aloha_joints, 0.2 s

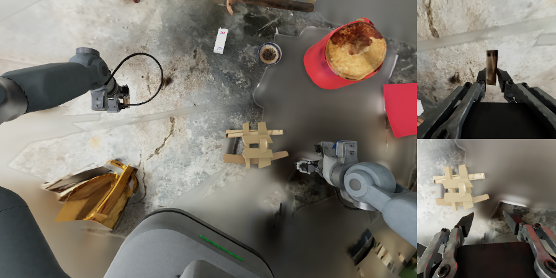R joints 29 61 -111 92 127 -26 19, 420 -131 170, 5 13 -99, 49 -87 -9, 69. L joints -16 -27 117 -65 38 -28 7, 326 567 92, 0 0 -100, -49 87 0, 22. Camera 295 184 1011, 5 2 -100, 47 -88 0
[-0.283, -0.475, 2.042, -1.138, 0.661, -0.493, 0.130, 0.22, 0.504, 1.069, -1.932, 1.613, 2.218, -0.447, 0.326, 0.68]

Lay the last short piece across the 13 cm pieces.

[-0.292, -0.484, 2.057, -1.138, 0.658, -0.490, 0.126, 0.00, 0.528, 1.068, -1.962, 1.621, 2.225, -0.437, 0.307, 0.69]
